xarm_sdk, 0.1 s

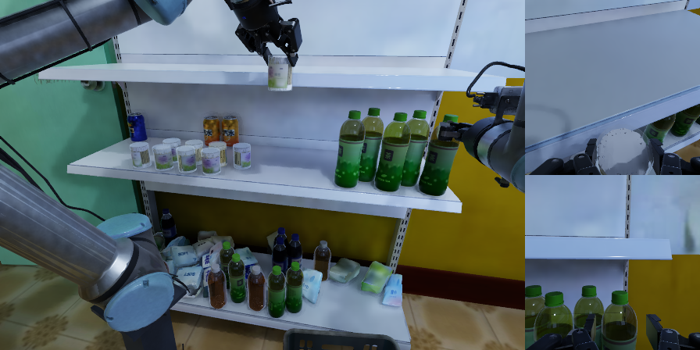R 429 -117 758, 97 24 -7, 25 -97 0, 56. L 313 260 888, 72 -5 -69, -7 -100 0, 58. Camera -292 -57 908, 78 48 -40, 52 -86 -1
right.set_servo_cartesian([429.0, -117.3, 758.4, 178.6, -86.0, 15.6])
right.set_gripper_position(544)
left.set_servo_cartesian([313.3, 259.7, 888.5, -180.0, -46.1, -3.8])
left.set_gripper_position(563)

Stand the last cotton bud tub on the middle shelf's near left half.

right.set_servo_cartesian([429.0, -117.2, 758.3, 179.6, -86.1, 14.6])
right.set_gripper_position(542)
left.set_servo_cartesian([304.8, 308.6, 784.4, -180.0, -46.1, 5.1])
left.set_gripper_position(177)
